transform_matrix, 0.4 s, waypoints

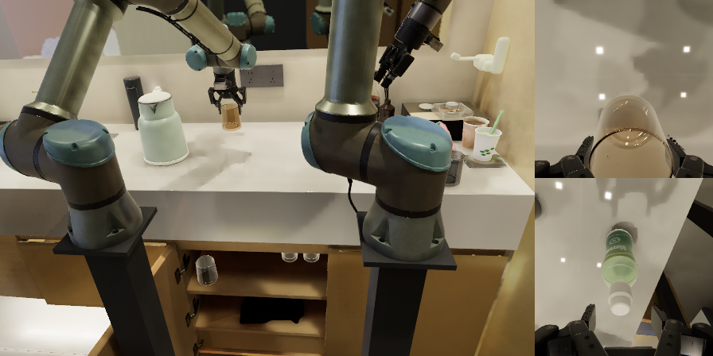R 487 -323 276, -9 49 -87, -98 -17 0, 62. L 750 191 94, 17 0 -99, 1 100 0, 72. Camera -611 -143 592, 86 13 -50, 12 -99 -6
right matrix: 0.150 -0.985 -0.086 0.487 -0.853 -0.173 0.492 -0.323 -0.500 0.000 -0.866 0.276; gripper: 0.062
left matrix: -0.986 0.008 0.168 0.750 0.008 1.000 0.000 0.191 -0.168 0.002 -0.986 0.094; gripper: 0.072

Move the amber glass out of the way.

left matrix: -0.985 0.003 0.171 0.752 0.003 1.000 0.000 0.193 -0.171 0.001 -0.985 0.101; gripper: 0.032
